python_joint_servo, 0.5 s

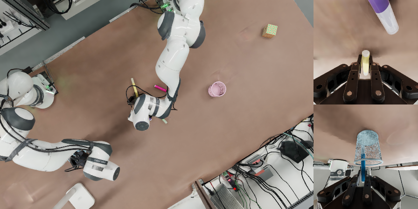R joints 4 33 15 -106 -28 76 -12, 398 -519 132, -64 -62 -45, 70 -71 -2, 14. L joints -38 57 -22 -74 -1 102 -38, 300 -13 16, -55 15 -82, -26 -97 0, 14. Camera 476 29 1382, -4 2 -100, 53 85 0
right.servo_j([0.063, 0.570, 0.267, -1.842, -0.494, 1.324, -0.214])
right.gripper.move(0.014)
left.servo_j([-0.663, 0.989, -0.391, -1.289, -0.013, 1.782, -0.667])
left.gripper.move(0.014)

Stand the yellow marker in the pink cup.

right.servo_j([0.070, 0.584, 0.263, -1.838, -0.515, 1.344, -0.201])
right.gripper.move(0.032)
left.servo_j([-0.630, 0.903, -0.404, -1.268, -0.008, 1.713, -0.573])
left.gripper.move(0.000)
